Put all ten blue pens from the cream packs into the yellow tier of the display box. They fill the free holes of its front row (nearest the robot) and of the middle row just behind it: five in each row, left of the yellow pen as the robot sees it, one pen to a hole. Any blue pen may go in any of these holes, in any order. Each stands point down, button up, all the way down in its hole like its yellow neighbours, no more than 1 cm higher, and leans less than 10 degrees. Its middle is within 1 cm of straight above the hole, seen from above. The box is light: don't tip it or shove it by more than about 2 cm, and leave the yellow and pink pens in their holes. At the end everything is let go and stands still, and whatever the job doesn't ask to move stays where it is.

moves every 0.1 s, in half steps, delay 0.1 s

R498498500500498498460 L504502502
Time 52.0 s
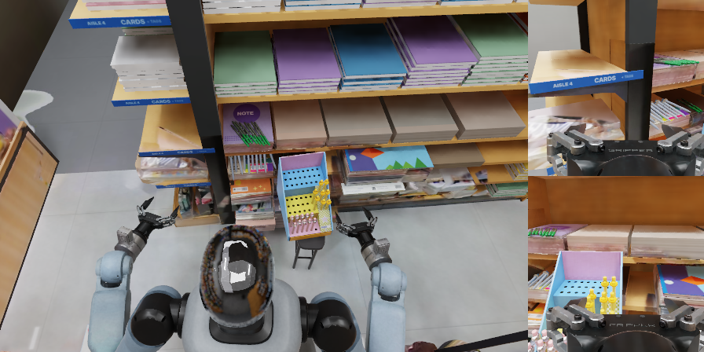C557 R581761391479527594598501522104e586769234 L416759396530526592595503468104e396769241

R498494500500494494460 L508504505
R492482505499482482460e576444503 L529512518496498498460e469484512
R488476507498472472460e607418511 L548516531496496496460e456484527
R480474507497462462461 L577528539492498495460
R477470510497456458473 L589532546491496493460
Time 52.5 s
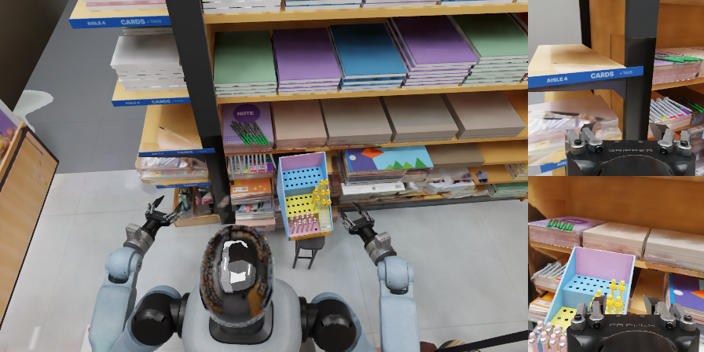C557 R578757391468531589592487537044e600759237 L422763400528529592596500471069e391768246

R477470514497454456488 L598528551493496492460e476532592
R477474516499456456500e595400570 L600528553493496492469e479530600
R475484516499456456500e583400575 L598534553490498495484
R475492516497456454500 L598534555489496493495
R475494516497456456500 L596528558493496492500e524540611
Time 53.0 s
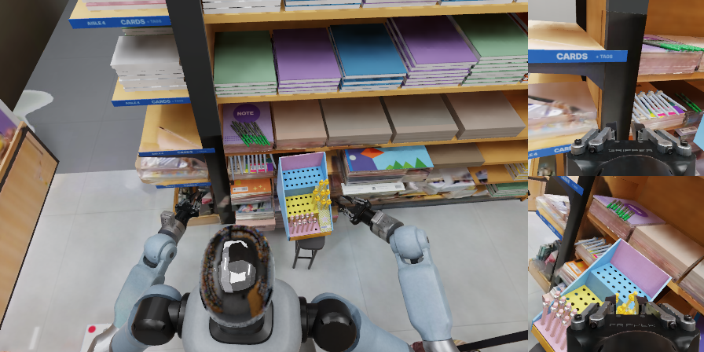C557 R570751394450549571558458570025e623736254 L444773412524536590597492477021e391778267

R475496518497456456500 L596532556491496493500e525532609
R475500518499456456500 L592534556491496493500
R473498518499454456500 L594534556491496493500
R473498516497454458500 L592536556489494493500e563528594
R475498518497456458500 L592534556490494495500e561518594
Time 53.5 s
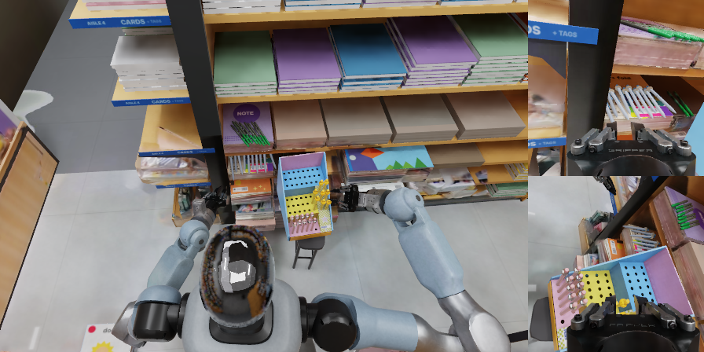C557 R561751397449571548505447585025e633712278 L466782425522542588597484484021e403788291

R475500518499456456500 L590532556492494495500
R473500518499454456500 L592536556491494493500
R473502518497454456500 L586538558492494495500e562500580
R473502518497456456500 L582538561490494495500e550488585
R473500518499456456500 L568534563492496497500
